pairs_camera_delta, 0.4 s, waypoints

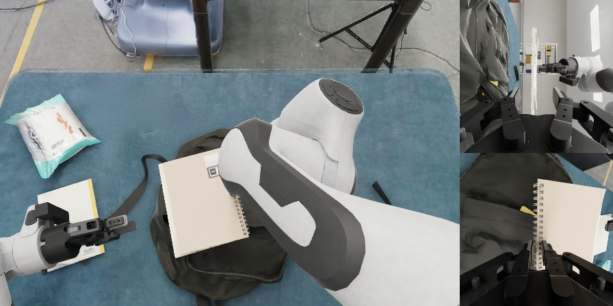R 20 76 680, -39 46 80, -88 7 -47, 13. L -221 150 671, 96 -26 10, -2 -39 -92, 50. Camera 847, -1 -39 -92

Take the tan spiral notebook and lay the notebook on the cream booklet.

R: position x=-1 y=+0 z=-2 rotation rx=+0.0 ry=+0.1 rz=+0.1 grip=-13 | L: position x=+90 y=-25 z=+12 rotation rx=-0.1 ry=-0.3 rz=+0.2 grip=+1
